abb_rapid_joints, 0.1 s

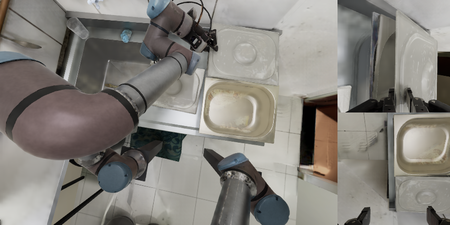R joints 45 -126 111 -94 -70 -40, 378 -346 418, 47 3 -88, 0 100 3, 88. L joints 66 -61 100 -154 -134 -217, 606 -26 167, 0 -75 -66, 7 -66 75, 22. Camera 232 66 752, 10 10 -99, 16 -98 -9
T_ROB_R: MoveAbsJ [45.2,-125.5,110.8,-94.2,-69.7,-40.3], vmax, fine, tool0;
T_ROB_R: g_MoveTo 87.6;
T_ROB_L: MoveAbsJ [66.4,-61.2,99.8,-153.6,-133.7,-216.6], vmax, fine, tool0;
T_ROB_L: g_MoveTo 22.2;

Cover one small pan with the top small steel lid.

T_ROB_L: MoveAbsJ [66.6,-60.7,100.0,-153.4,-133.6,-216.3], vmax, fine, tool0;
T_ROB_L: g_MoveTo 0.0;
